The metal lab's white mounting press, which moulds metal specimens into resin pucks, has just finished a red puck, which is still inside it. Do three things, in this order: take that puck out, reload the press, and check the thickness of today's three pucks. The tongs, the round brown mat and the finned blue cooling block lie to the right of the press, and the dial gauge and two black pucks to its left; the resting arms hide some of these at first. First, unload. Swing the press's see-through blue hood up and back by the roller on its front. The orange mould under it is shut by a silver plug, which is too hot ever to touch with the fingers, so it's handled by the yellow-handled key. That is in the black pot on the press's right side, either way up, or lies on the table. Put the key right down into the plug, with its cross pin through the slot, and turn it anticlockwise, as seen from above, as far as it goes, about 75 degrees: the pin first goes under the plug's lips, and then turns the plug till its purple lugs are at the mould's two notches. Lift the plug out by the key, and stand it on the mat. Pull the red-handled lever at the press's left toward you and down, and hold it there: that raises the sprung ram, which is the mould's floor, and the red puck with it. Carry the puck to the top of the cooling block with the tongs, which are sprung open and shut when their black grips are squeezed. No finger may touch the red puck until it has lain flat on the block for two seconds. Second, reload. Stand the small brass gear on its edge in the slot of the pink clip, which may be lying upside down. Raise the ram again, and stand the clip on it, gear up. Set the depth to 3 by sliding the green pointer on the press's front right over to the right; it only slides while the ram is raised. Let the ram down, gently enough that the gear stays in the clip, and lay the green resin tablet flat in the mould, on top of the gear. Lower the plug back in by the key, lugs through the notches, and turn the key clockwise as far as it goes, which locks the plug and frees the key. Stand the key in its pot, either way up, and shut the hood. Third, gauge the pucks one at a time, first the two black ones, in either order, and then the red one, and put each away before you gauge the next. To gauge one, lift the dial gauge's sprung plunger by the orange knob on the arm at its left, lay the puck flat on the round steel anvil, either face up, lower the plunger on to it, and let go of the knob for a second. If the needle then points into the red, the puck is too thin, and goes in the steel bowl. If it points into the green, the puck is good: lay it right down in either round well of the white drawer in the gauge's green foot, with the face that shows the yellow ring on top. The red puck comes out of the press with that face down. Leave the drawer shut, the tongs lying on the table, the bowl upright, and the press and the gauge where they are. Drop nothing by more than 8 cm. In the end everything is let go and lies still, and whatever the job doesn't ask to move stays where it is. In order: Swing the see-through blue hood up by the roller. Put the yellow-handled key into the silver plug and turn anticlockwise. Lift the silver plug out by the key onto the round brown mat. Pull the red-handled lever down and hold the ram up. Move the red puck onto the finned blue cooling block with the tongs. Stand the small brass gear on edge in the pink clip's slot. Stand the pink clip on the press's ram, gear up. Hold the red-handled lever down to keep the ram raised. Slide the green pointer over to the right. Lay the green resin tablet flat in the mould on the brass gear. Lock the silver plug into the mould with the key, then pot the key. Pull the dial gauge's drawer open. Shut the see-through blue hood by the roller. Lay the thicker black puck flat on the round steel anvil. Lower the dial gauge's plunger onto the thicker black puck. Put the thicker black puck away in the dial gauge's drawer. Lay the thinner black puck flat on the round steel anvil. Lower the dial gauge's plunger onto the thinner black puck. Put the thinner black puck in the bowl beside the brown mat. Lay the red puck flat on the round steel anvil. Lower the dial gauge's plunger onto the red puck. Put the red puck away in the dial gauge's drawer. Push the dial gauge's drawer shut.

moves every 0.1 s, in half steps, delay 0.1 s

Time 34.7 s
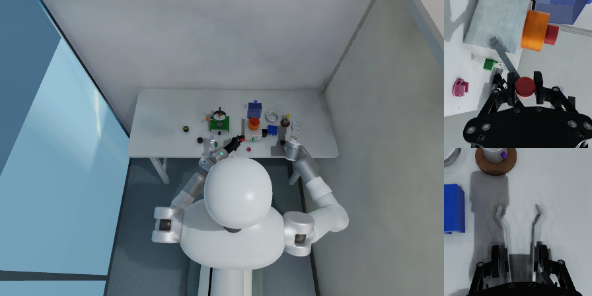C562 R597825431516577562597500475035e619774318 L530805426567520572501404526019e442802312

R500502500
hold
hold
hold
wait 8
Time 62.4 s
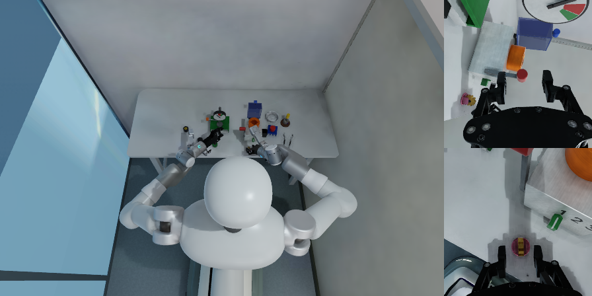C562 R541818417469577556587500549032e621760329 L502797432567520571501404526040e408782321

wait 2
R499510506
R497518510500498500500
R492522505
R493516503
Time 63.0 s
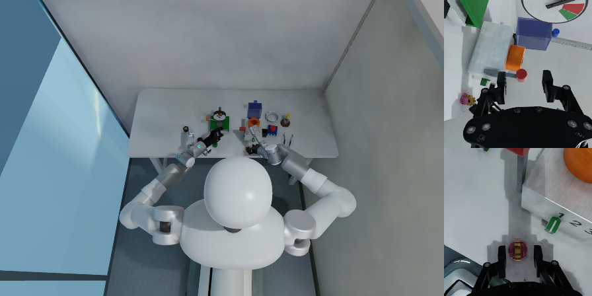C562 R542821419469577556587500549032e620761329 L502797432567520571501404526040e408782321

R492512502
R492512502
R492516502
R492516502
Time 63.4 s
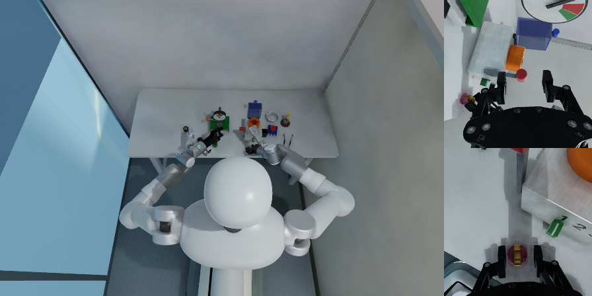C562 R541823421469577556587500549032e619762330 L502797432567520571501404526040e408782321

R492514502
R493508500500498500475
R495504497500498500475
R495502497499498502486
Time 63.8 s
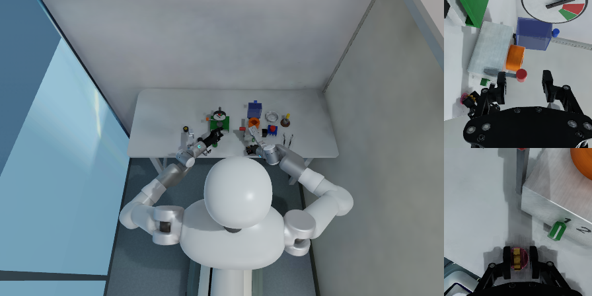C562 R541825421469577556587500549014e619762331 L502797432567520571501404526040e408782321

R495500497499498502494
R498500499500500500494
R498500499500500500494
hold
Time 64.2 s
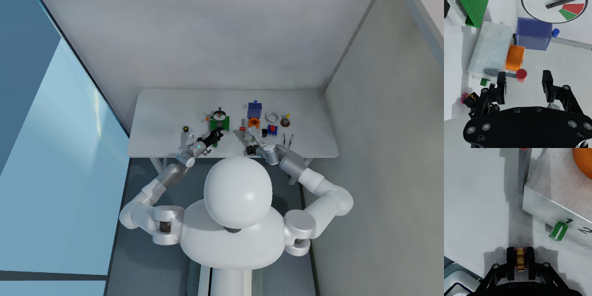C562 R540825421468577556587500549014e619762331 L502797432567520571501404526040e409783321

R497500498
R497500498
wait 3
R498480499 L530500504
R498460499 L560502508
R505458508 L559504503e556540508
R507448511 L555504505e563544500
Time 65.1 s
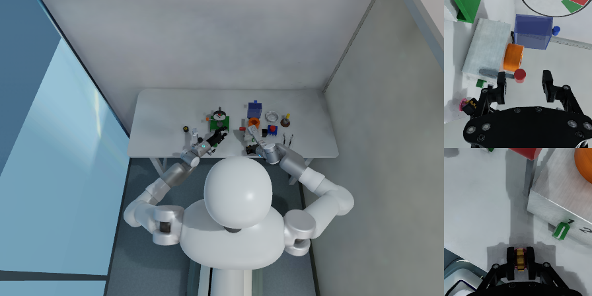C562 R539820420467577555587501550014e619760331 L510797433567520572502403525040e414786323

R507434511 L560506508
R505434515 L556504504
R505436519 L552506506e553524509
R507432523 L554508511e562524509
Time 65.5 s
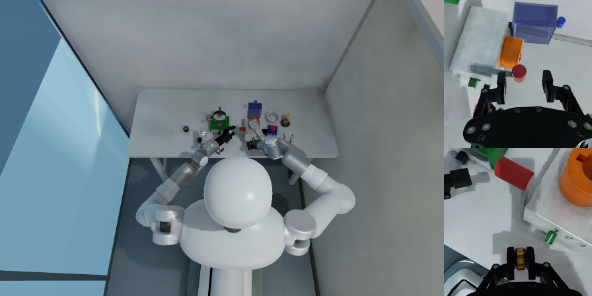C562 R540808421468578554587501550014e619757333 L520797435567520572502403525040e425791325

R506434525 L550506509
R511446539 L538508518
R514454555 L535512528
R514460555 L529508525
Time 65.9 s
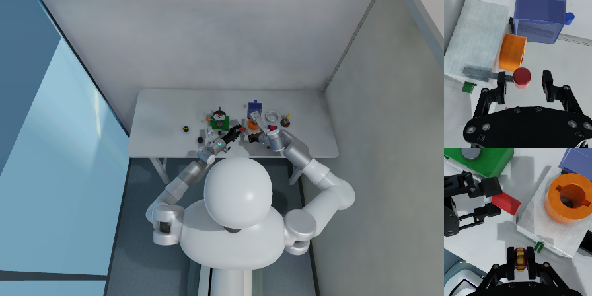C562 R541797429468577555587501550014e618752337 L528799439567520572501404526040e434794327

R514474558e485464528 L517502510e528506503
R515486565e481462531 L508502502e519508495
R519490565 L503506499
R515494553 L501506498
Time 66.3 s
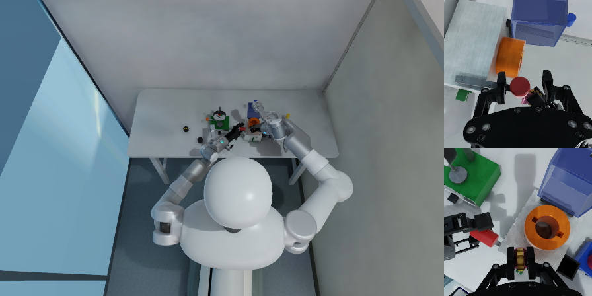C562 R543794440467577555587501550014e614747342 L530799440567519572500403526040e437794329

R512498542 L501506498
R510498534 L501504498
R509498528
R507496523e491476511
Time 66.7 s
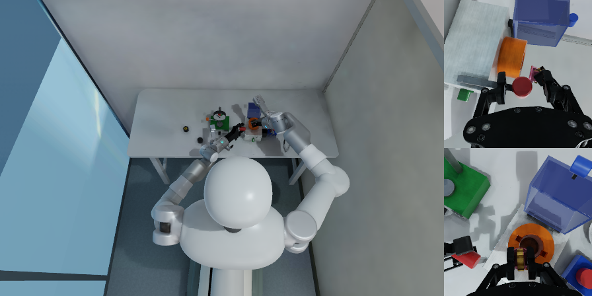C562 R545794447468577555587501550014e611745345 L530799440567520572501403526040e438794329

R505498519e494476510
R508496519
R505498515 Le510506495
R505502510 L500500500500500500469e510506495
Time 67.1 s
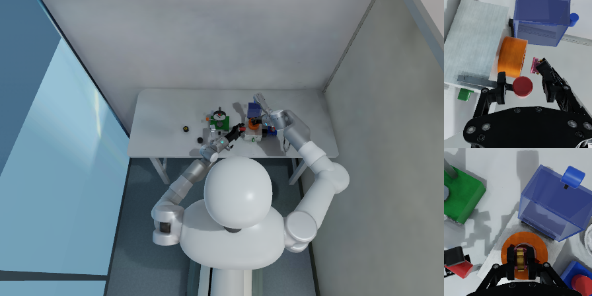C562 R545794450468577555587501550014e609742347 L530799440567520571501403526040e438794329

R503508507 L500500500498500499469
R502508504 L499500502500500500480
R502504501 L499496502501500498491
L499496502501500498491
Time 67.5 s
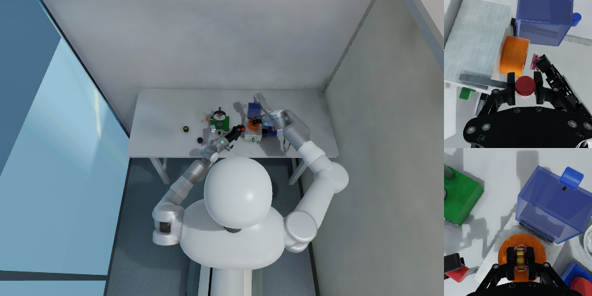C562 R546796451468577555587501550014e609742347 L531800440567521571501404527019e439795328

L499496502501500498491
L499496502
hold
hold
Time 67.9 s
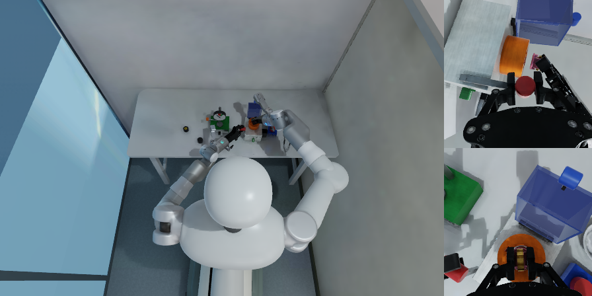C562 R546796451468577555587500549014e609742347 L531800440567520571501404527019e438795327

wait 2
R501502503 L498500480
R501504503 L499502460
L497510451
L498516457
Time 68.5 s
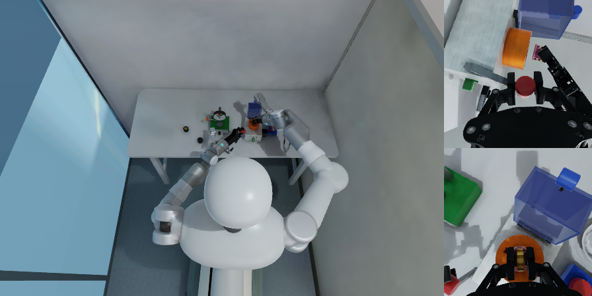C562 R546796452468577556587500549014e609742347 L530800434567520571500404527020e437797324

L497514470
L498514476
L499516478
Re502486501 L500516481
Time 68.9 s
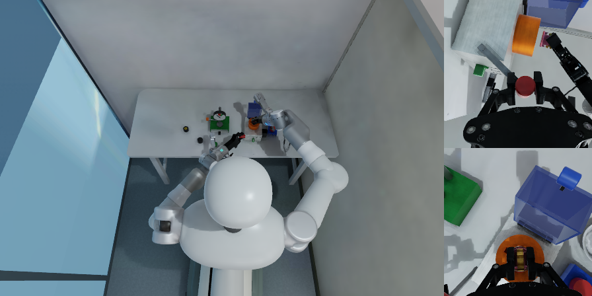C562 R546796451468577556587500549014e608742347 L530803429567519571500403526020e435798319

Re502486501 L499516483
R505496503 L498516485
R502498501 L500512488
R501506498 L500508493
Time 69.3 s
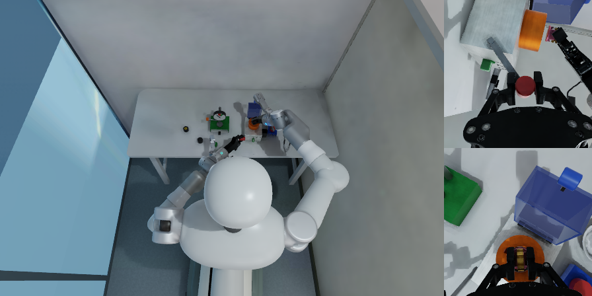C562 R546796452468577556587500550014e609741348 L530805426567519571500403526020e434798317

R501512498 L499506495
R500514500 L500506496
R498510499500500500515 L500506496
R498504499500500500515 L499504497
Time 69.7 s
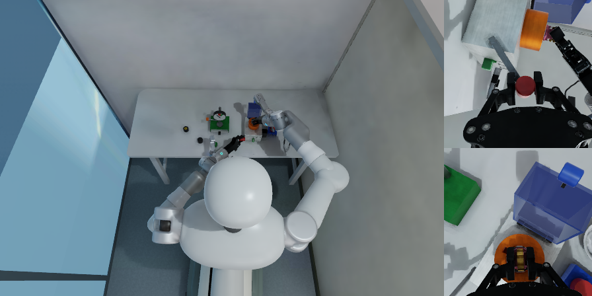C562 R546798452468577556587500549017e609742348 L530805426567519571500403526020e434798317

R498502499500500500511 L499504497
L500504496
L500504496
L499504497
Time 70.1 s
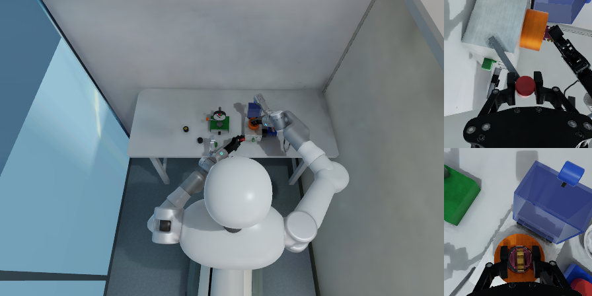C562 R546798451468577556587501549028e609742347 L530805426567519571500403526020e434798317

L499504497
L500504496
L500504496
L499504497
L499504497
L500504496
L500504496
L499504497
L499504497
R508482486 L500504496
R514464473 L499504497
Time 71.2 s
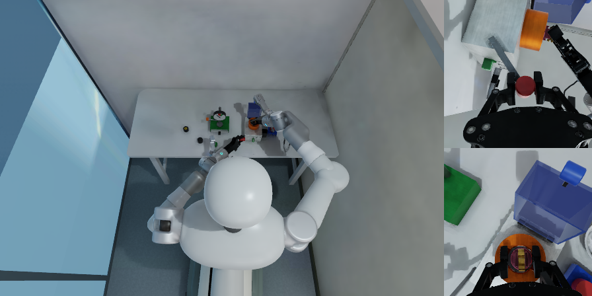C562 R546797450468577555587501549028e610741346 L530805426567519571500403526020e434798317

R511462455503502499500 L499506497
R498472438504504500500 L500506496
R493488449 L500504496
R492510451503508502500 L499504497
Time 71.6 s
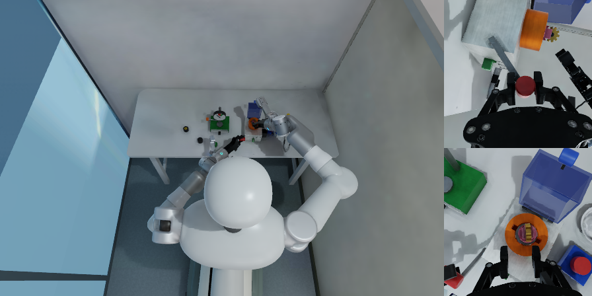C562 R547791440469576558588499548028e617742340 L530805426567519571500403526020e434798317

R493524442508516502500 L499504497
R488530439508512502500 L500504496
R491540457510518503500 L500504496
R494550471513526506500 L499504497
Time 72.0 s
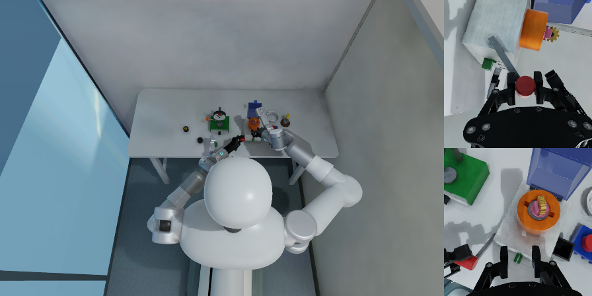C562 R546796431477570568594498534028e621748335 L530805426567519571500403526020e434798317

R492564474513526506500 L499504497
R497566482514528504500 L500506496
R494568482512528503500 L500504496
R493566484511526504500 L499504497
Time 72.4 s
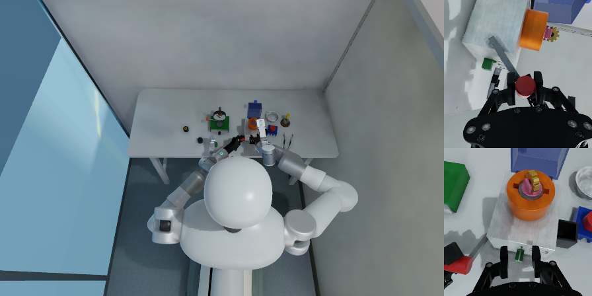C562 R547807429491560579599498513028e619758333 L530805426567519571500403526020e434798317

R494566491513526506500 L499504497
R499568497512526503500 L500504496
R497556510506514501500 L500504496
R499540525e475526503 L499504497
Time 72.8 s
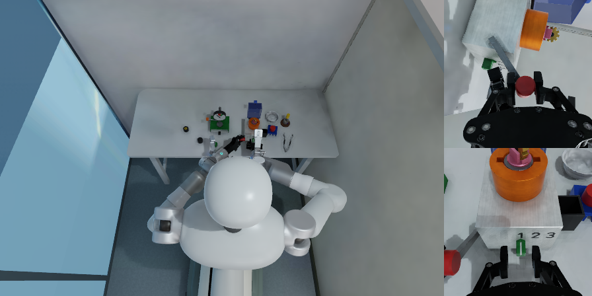C562 R546819429503553585600500496028e613766333 L530805426567519571500403526020e434798317

R521518520 L499504497
R536508503 L500504496
R538500499 L500504496
R521500501 L499504497
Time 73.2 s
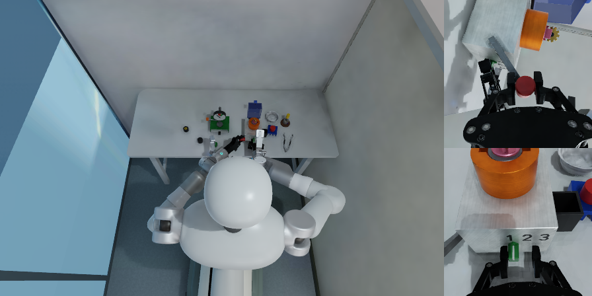C562 R551821431503553585600500496028e613768332 L530805426567519571500403526020e434798317

R516500500 L499504497
R519500500 L500504496
R522500499 L500506496
R519500500 L499504497
